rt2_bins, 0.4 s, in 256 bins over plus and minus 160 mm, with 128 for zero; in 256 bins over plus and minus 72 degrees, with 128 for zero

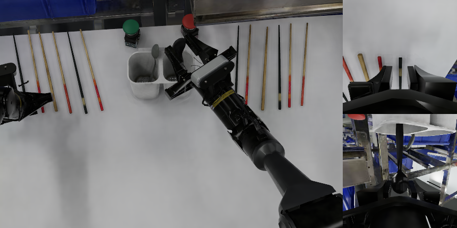R 512 -46 219, 81 59 1, -59 81 2, 34. L 442 318 36, 26 8 -96, -27 96 0, 22. Camera 108 -30 1019, 31 0 -95, 1 -100 0

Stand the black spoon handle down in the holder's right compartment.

0 126 127 91 128 128 128 255 128 128 128 128 128 128 189
